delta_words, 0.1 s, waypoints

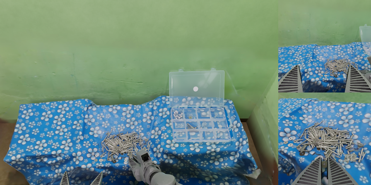R -49 1062 507, -41 65 64, 87 7 49, 13. L -217 838 341, 0 40 92, 100 2 -1, 119. Camera 1098, -1 75 66, 100 2 0

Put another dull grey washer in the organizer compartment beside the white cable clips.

R right 72 up 53 away 41 tipaway 1 tipright 1 close 6 L close 1
